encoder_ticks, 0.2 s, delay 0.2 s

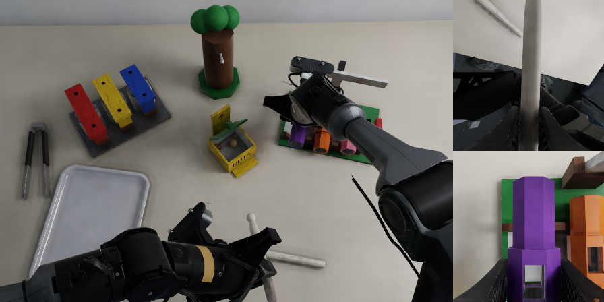R joints 26 118 -81 -20 43 52, 438 -161 78, 37 -9 -92, -25 -97 0, 38. L joints -70 76 -56 -17 36 -88, 89 -50 229, 8 -65 -76, 45 -66 60, 14. Camera -2 1 856, 41 0 -91, 0 -100 0
2349,3394,1122,1820,2536,2639,38,1250,2912,1409,1851,2456,1042,14

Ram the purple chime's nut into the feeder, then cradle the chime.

2350,3399,1122,1802,2523,2642,27,1250,2912,1409,1851,2456,1042,0
